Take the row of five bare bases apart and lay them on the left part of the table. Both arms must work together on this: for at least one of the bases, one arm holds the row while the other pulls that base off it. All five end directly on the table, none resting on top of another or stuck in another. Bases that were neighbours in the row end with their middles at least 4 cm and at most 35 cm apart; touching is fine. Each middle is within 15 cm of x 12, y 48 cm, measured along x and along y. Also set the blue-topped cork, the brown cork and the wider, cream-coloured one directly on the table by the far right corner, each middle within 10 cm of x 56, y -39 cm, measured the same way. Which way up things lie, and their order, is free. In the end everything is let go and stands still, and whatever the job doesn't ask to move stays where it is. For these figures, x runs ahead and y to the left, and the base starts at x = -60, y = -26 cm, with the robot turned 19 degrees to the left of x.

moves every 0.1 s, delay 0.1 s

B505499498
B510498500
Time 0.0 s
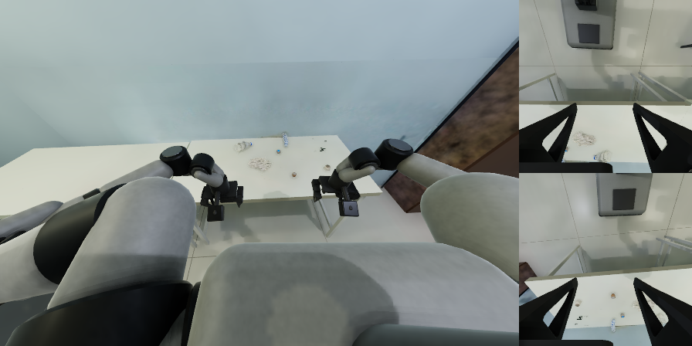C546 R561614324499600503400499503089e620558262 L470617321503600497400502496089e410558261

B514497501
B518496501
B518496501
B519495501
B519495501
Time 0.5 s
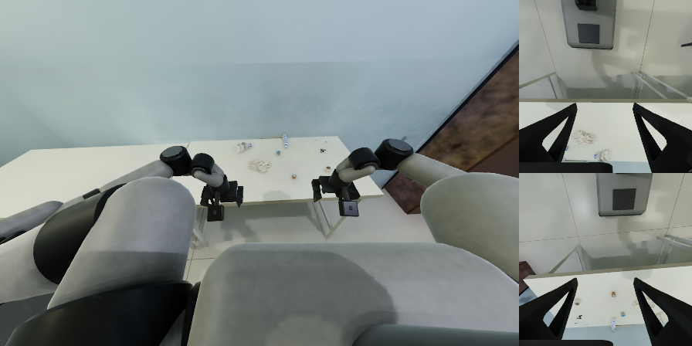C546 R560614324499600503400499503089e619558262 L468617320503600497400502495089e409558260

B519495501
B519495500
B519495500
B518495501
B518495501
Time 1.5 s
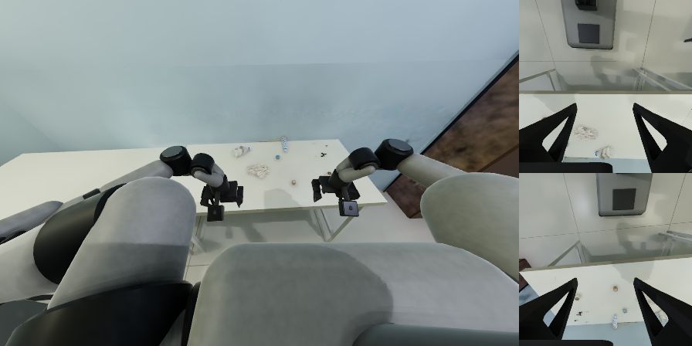C546 R562614326499600503400499504089e620558262 L470617322503600497400502496089e410559263

B519495501
B519495501
B519495501
B518495501
B518495501
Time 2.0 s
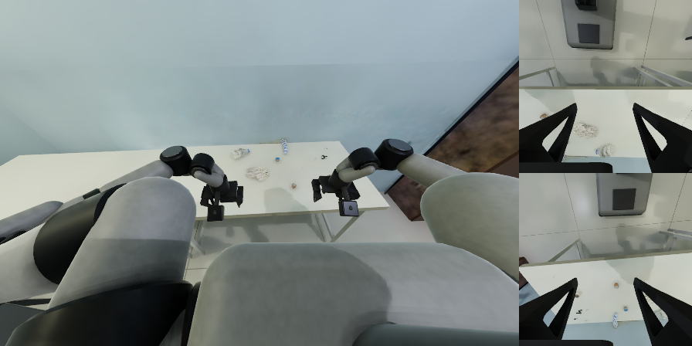C546 R561614325499600503400499503089e620557262 L470617321503600497400502496089e411558261

B518496501
B519496502
B519495502
B519495501
B519495501
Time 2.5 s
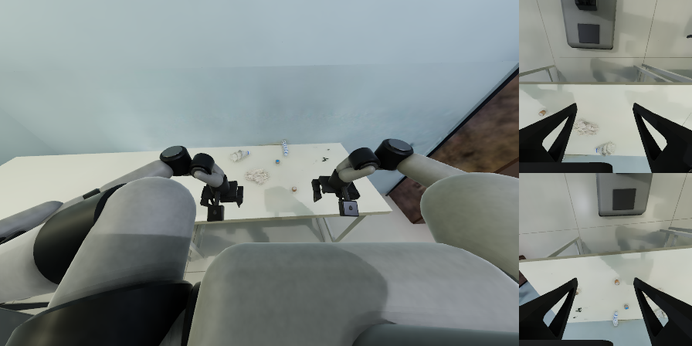C545 R560613326499600503400499503089e619556264 L469616322503600497400502495089e409557262

B519495501
B519495501
B519495501
B518495501
B518495501
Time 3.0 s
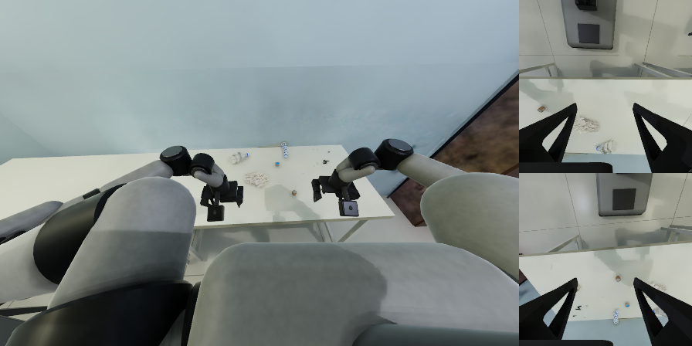C546 R562614325499600503400499504089e620557261 L470616321503600497400502496089e411558261

B518495501
B519495501
B519495502
B519495502
B519495501
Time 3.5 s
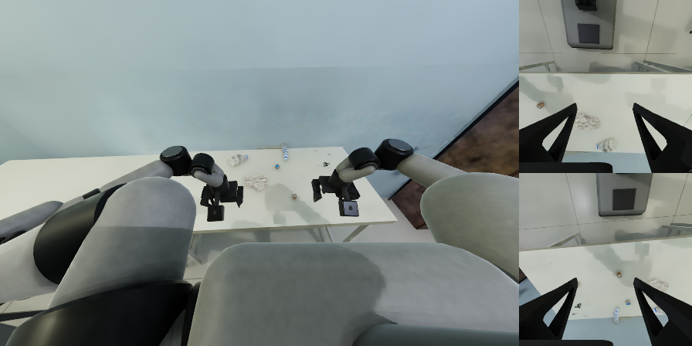C545 R560614324499600503400499504089e619558261 L469617321503600497400502496089e409558262

B519495501
B519495501
B519495501
B518495501
B518495501
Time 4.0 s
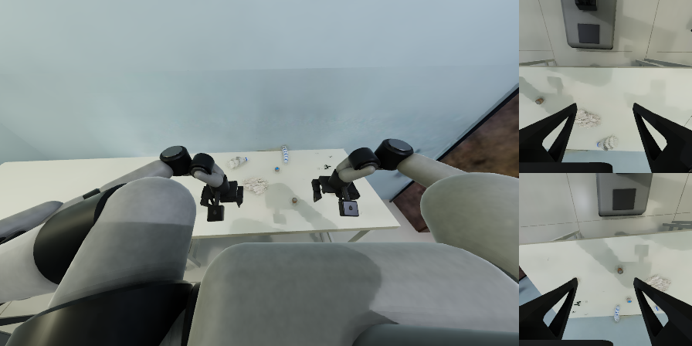C545 R560613325499600503400499503089e619557263 L469616321503600497400502495089e409558261

B518496502
B519496502
B519496501
B519495501
B519495501
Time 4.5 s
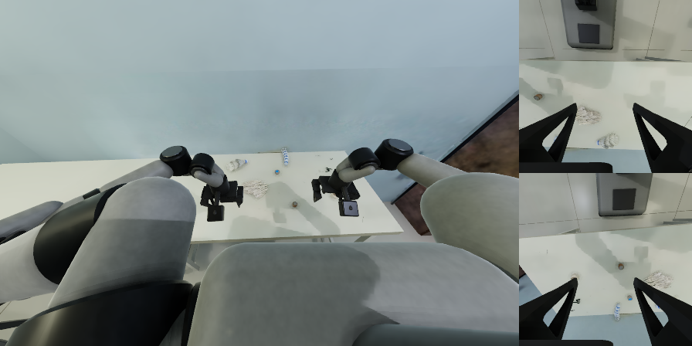C545 R562612325499600503400499503089e621555262 L470615322503600497400502496089e411556262

B518495501
B518495501
B518495501
B519495502
B519495502
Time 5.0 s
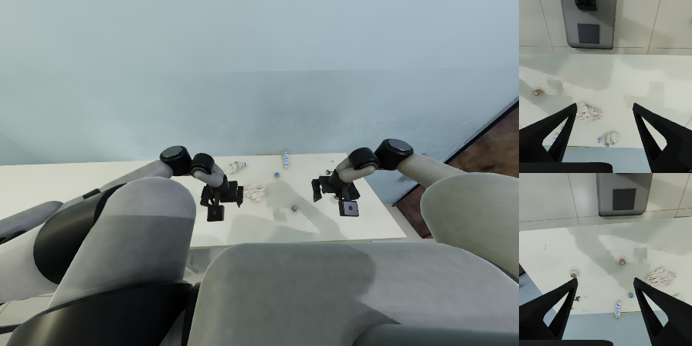C546 R556615324499600503400499504089e614559260 L465618321503600497400502497089e404560262

B519495501
B519495501
B519495501
B519495501
B519495501
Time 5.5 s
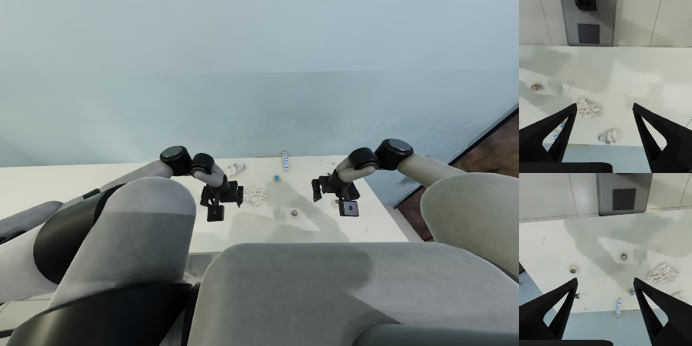C546 R558615322499600503400499504089e616558259 L467617320503600497400502497089e407559261

B519495501
B519495502
B518495502
B518495501
B518495501
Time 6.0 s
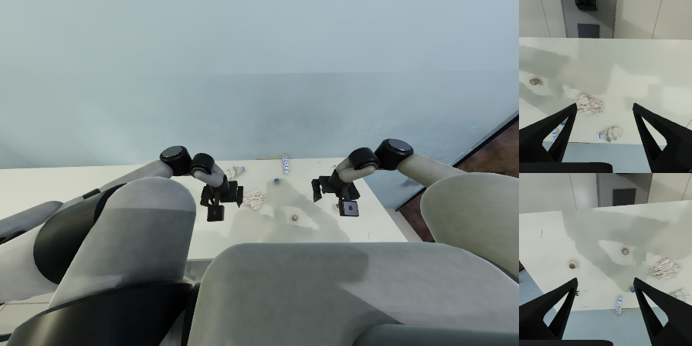C546 R562615328499600503400499504089e620559265 L471618325503600497400502497089e411560266

B519495501
B519495501
B519495501
B519495501
B519495501
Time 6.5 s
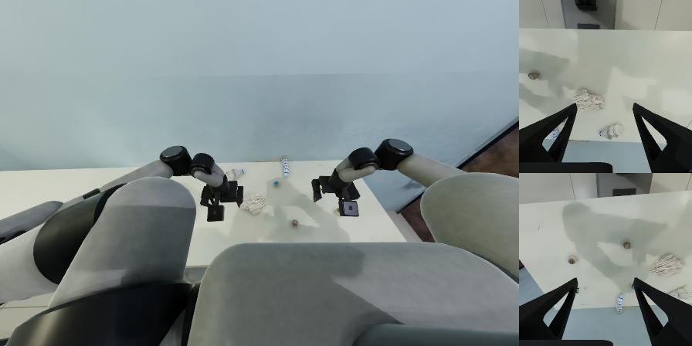C546 R556615324499600503400499505089e614559260 L465618321503600497400502497089e405559262

B519495502
B519495502
B518495501
B518495501
B518495501
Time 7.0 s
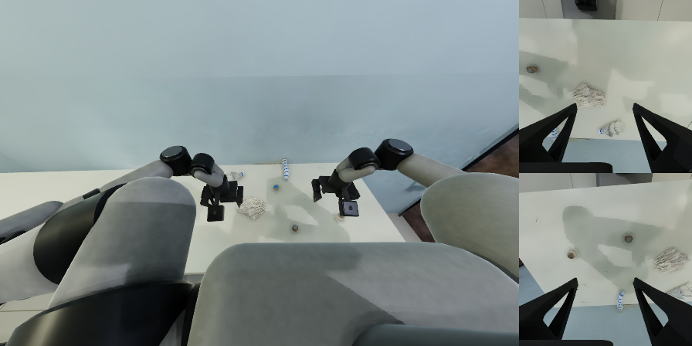C545 R560611328499600503400499504089e619555265 L469614325503600497400502496089e409556265

B518495501
B519495501
B519495501
B519495502
B519496502
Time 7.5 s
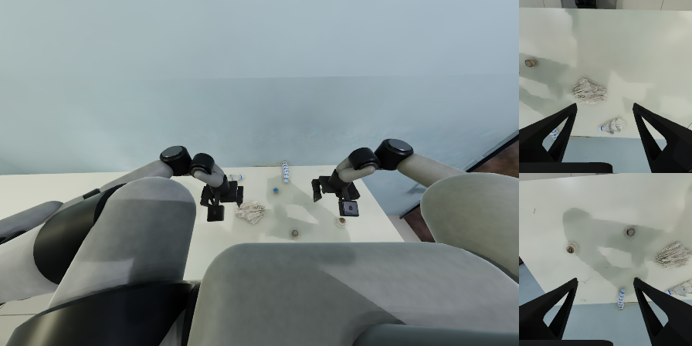C546 R561614326499600503400499502089e621558264 L470617321503600497400502494089e411559260

B519496501
B519495501
B519495501
B518495501
B518495501
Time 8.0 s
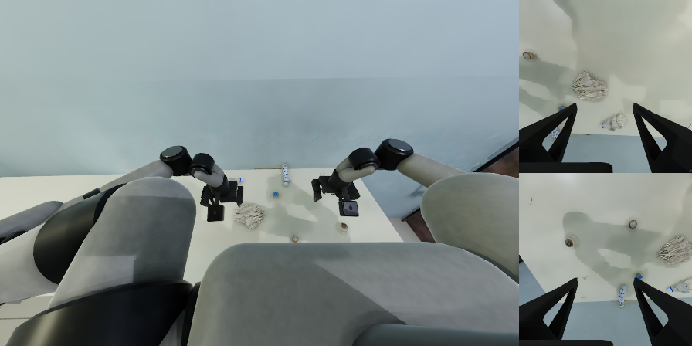C545 R561614326499600503400499503089e620558263 L470617321503600497400502495089e410559261

B518495501
B519495501
B519495502
B519495502
B519495501
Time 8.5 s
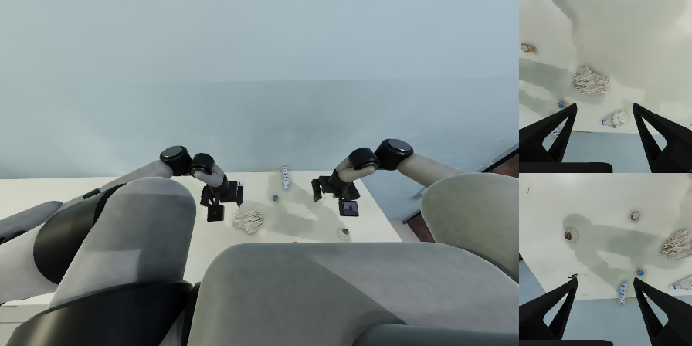C546 R558611327499600503400499503089e617555264 L467614323503600497400502495089e407556263

B518495501
B518495501
B518495501
B519495501
B519495502
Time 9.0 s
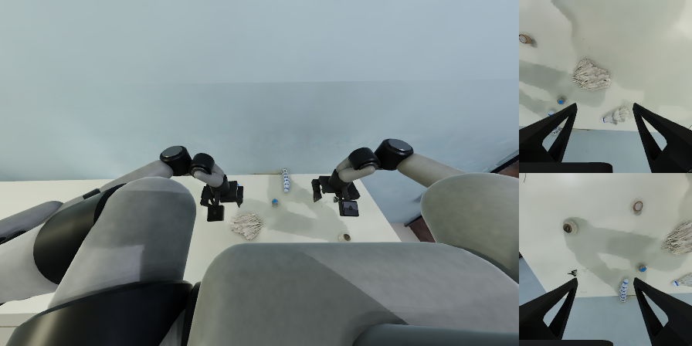C546 R560614324499600503400499502089e620558262 L469617320503600497400502494089e410558259

B519495501
B514496501
B509497501
hold
hold
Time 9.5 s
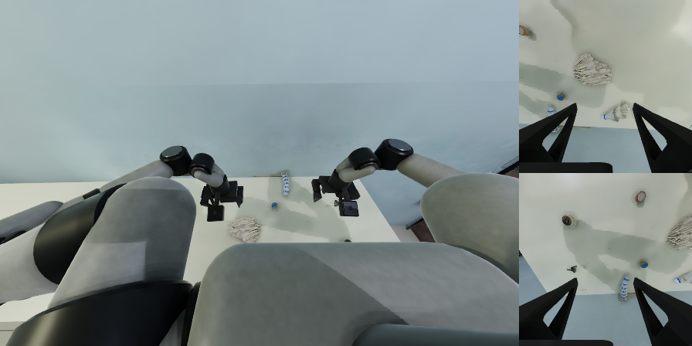C546 R558618321499600503400499504089e617561258 L467620318503600497400502496089e407562258

hold
hold
R497504496
R494509492500498500500
R487518483499496500495
R481525477499495500495e499502497
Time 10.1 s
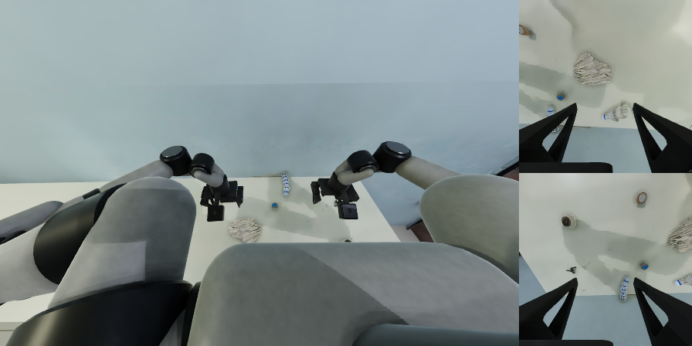C546 R557620320500600503400500502088e616563257 L467620318503600497400502496089e407562258

R474534468499494501492e498508495
R474535467500493500492
R472537466499493500492
R467542459497492501492e486533488
R469540462499492500492e485529488
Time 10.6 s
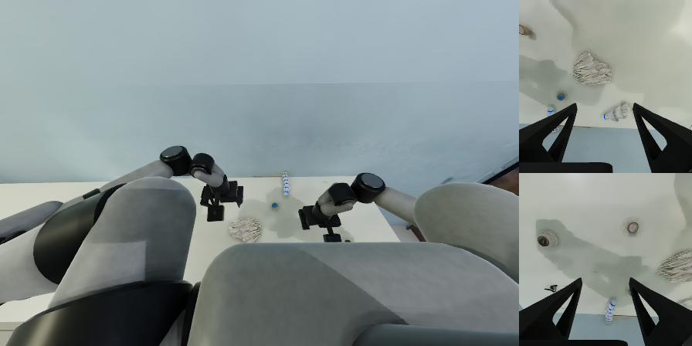C546 R544639303500600501401500490073e613573253 L467620318503600497400502496089e407562258

R470537465500493501492
R475533473500494501492
R478531472498495501492e486519493
R486522483499497500492e493506501
R491513493500498500492
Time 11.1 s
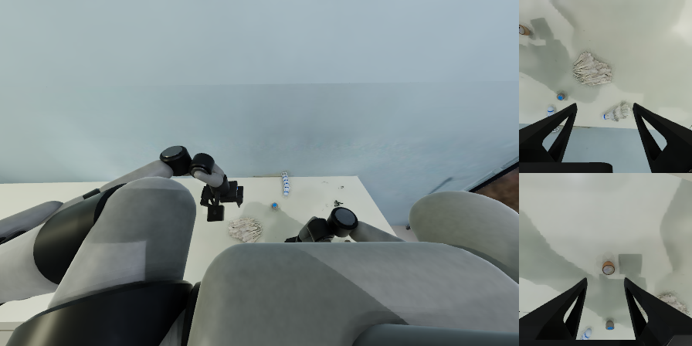C546 R531656286500600498403500478057e605586247 L467620318503600497400502496089e407562258

R498505504501500500493
R497501500
hold
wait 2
R499504503
R499507507
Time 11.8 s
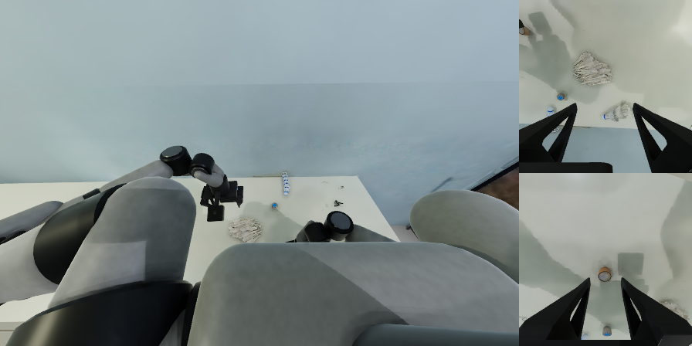C546 R530659286500600499403500477048e604587247 L467620318503600497400502496089e407562258

R500512506501499500495
R500516504501499500495e498500507
R501515502500500500492e499498508
R501510502500500500494
R501505506502501500492
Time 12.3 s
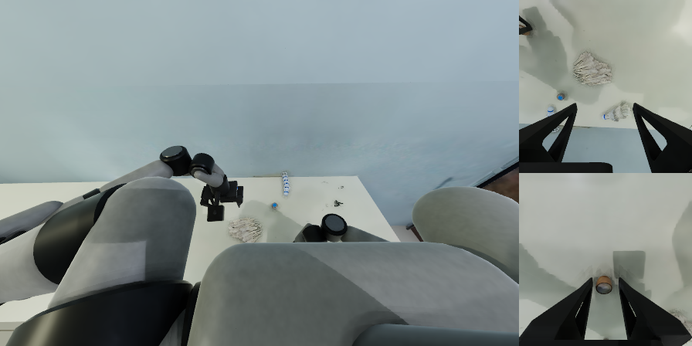C546 R530666286500600498403499476039e603588249 L467620318503600497400502496089e407562258

R500503503501501500492
R500502502501501499492
R500501502501500500492
R501501501500500500492e501497504
R501501500500500500492e501497504
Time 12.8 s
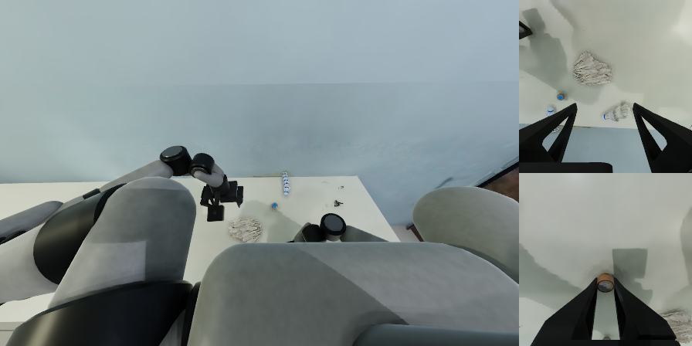C546 R530666288500600500403500476025e602589249 L467620318503600497400502496089e407562258

R501501500500501499492
R501500501500501499495
R501494500500500499495
R502487500500500499506
R504475502
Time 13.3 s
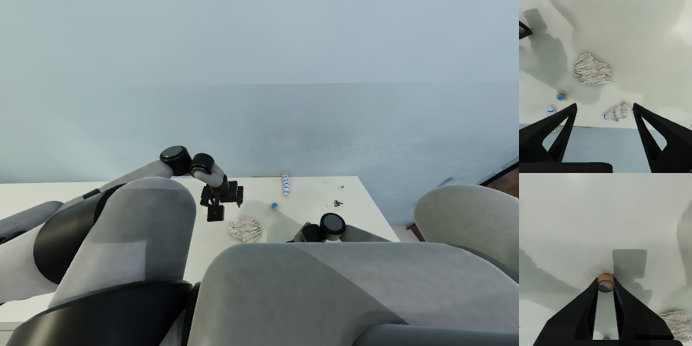C546 R530665287499600499403499477023e603587251 L467620318503600497400502496089e407562258

R506468505
R508474507e513473515
R510484508e511474515
R507492506
R504497504
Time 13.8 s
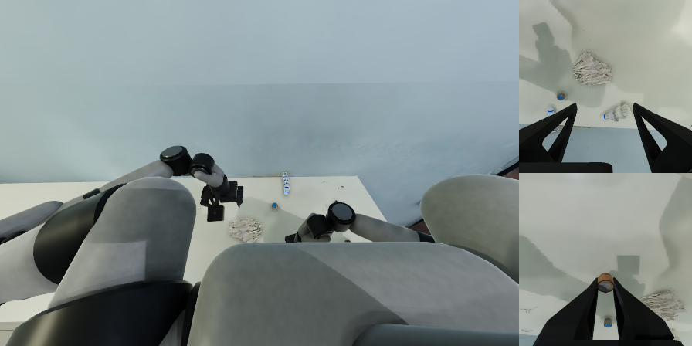C546 R532654290500600499403500476023e608578256 L467620318503600497400502496089e407562258

hold
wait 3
B506498500
B510497501
B515497501
B518496501
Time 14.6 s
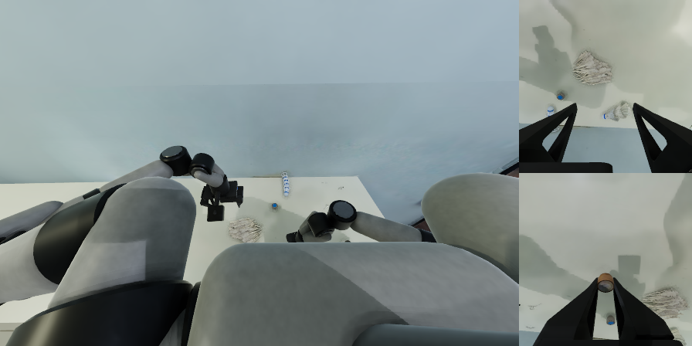C546 R537653291500600500403500476023e613577257 L471620318503600497400502495089e411561258

B519496501
B519496501
B519495501
B519495501
B519495501
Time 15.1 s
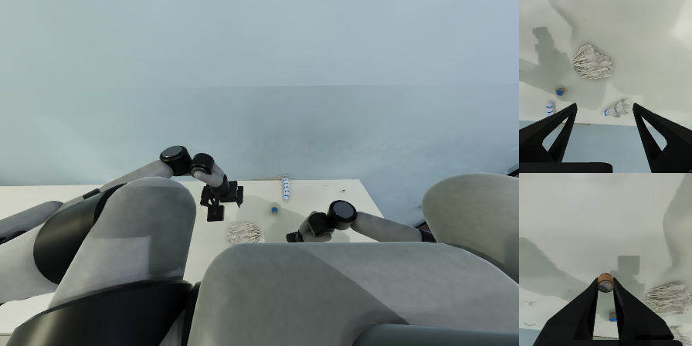C546 R531647296500600500402500478023e607571261 L466614325503600497400502497089e405556266

B519495501
B518496501
B518496502
B518496502
B519496501
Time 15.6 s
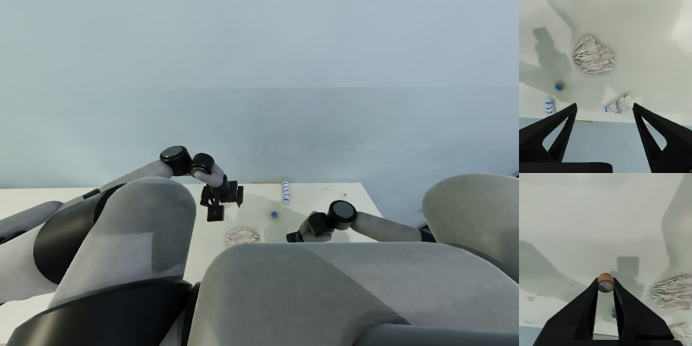C545 R536651295500600500403500477023e611574260 L470617322503600497400502496089e410559262

B519495501
B519495501
B514496501
B509497501
hold
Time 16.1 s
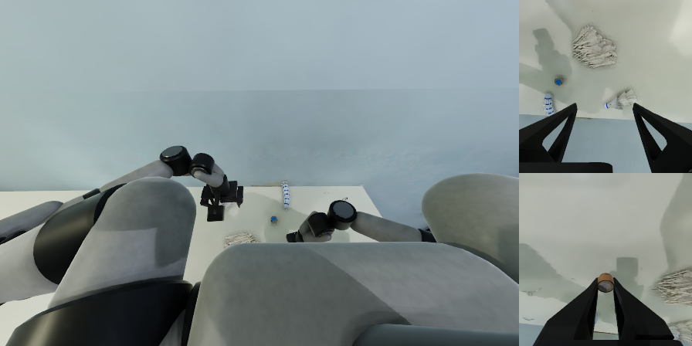C545 R535646289500600500403500476023e611569255 L469613316503600497400502495089e410554256

hold
hold
hold
R507500505500501500500 L507502505
R513499509500503500500 L513505509502500500500
R528498521501506499500 L526511519505501500495e515521517
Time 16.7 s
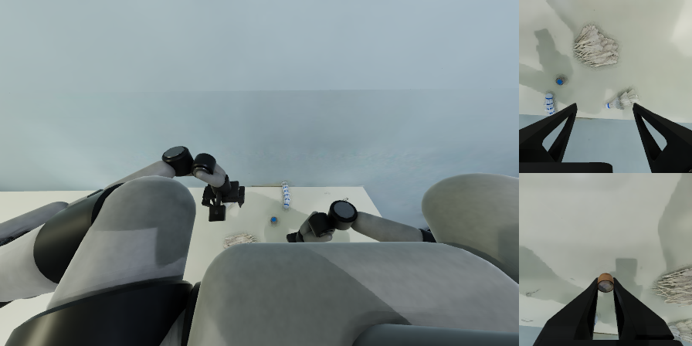C545 R535649296499600499403499477023e611571263 L470616324503600497400503496089e411560265

R539499528501508499500 L536515527506501501495e523526525
R553499537502510498500e514463507 L548516536508502500492
R558499539501511498500e512463507 L554515542510502500494
R562497543501512498500 L559519539508502499492e545528535
R560497543501512499500 L560519538508502499494e545516535
